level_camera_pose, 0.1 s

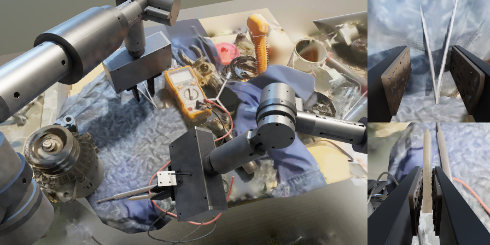R -50 585 156, -61 79 -8, -13 0 99, 7. L -104 609 431, -3 100 4, 84 0 55, 35. Camera 647, 0 87 49, 100 0 0
R488646289439579492487500599007 L474652358497600504584500555035

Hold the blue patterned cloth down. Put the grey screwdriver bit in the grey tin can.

R488647290439579492487500599000 L474653358498600504584500554036
